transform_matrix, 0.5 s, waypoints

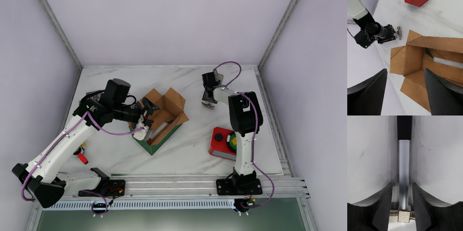R 492 -230 18, 60 -22 -77, -34 -94 0, 33. L 212 59 302, 9 -83 -55, -55 43 -72, 59. Camera -184 -6 960, 51 -1 -86, -1 -100 0
right matrix: 0.721 -0.344 0.601 0.492 -0.261 -0.939 -0.224 -0.230 0.642 0.004 -0.767 0.018; gripper: 0.033
left matrix: -0.834 -0.545 0.085 0.212 -0.363 0.426 -0.828 0.059 0.415 -0.722 -0.554 0.302; gripper: 0.059

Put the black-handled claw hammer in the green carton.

right matrix: 0.735 -0.345 0.583 0.488 -0.258 -0.939 -0.229 -0.232 0.626 0.018 -0.779 0.014; gripper: 0.000
left matrix: -0.842 -0.532 0.090 0.213 -0.355 0.421 -0.835 0.058 0.406 -0.734 -0.543 0.307; gripper: 0.060
